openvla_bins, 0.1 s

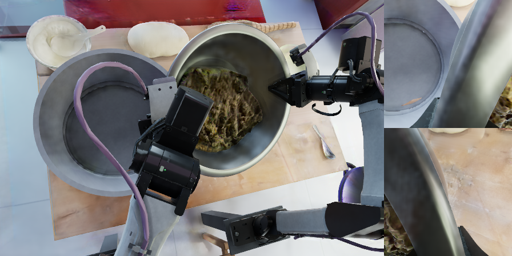R 210 -102 696, -70 -13 70, 69 -35 63, 18. L -53 -18 592, -11 -32 94, 98 -18 5, 18. Camera 860, 25 -23 -94

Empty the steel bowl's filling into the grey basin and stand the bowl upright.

122 130 131 126 128 125 0 124 133 130 126 128 125 0
